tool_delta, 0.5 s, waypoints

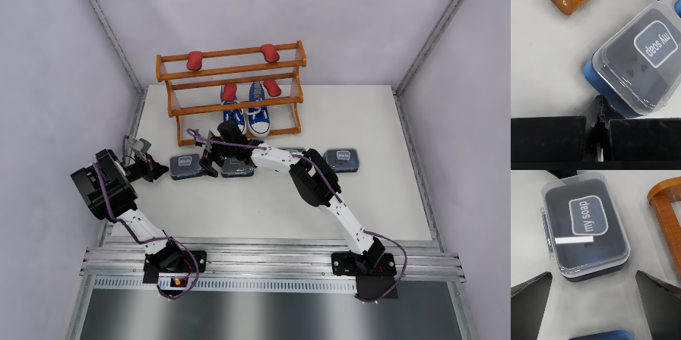R -204 914 522, -90 44 8, 10 1 100, 94. L -351 936 506, 63 41 65, 77 -33 -54, 0. Camera 960, -1 88 47, 100 1 0

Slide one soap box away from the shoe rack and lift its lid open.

R500503508508500497500 L500500500500500500500
